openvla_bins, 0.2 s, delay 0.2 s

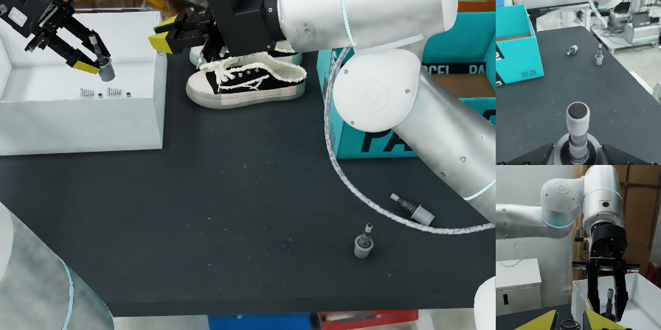R -122 -176 742, -92 6 39, 23 -73 64, 15. L -252 -174 897, 73 59 35, -29 73 -62, 31. Camera 813, 1 -66 -75

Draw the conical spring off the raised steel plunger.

128 128 128 128 128 128 34 99 122 160 133 121 139 0
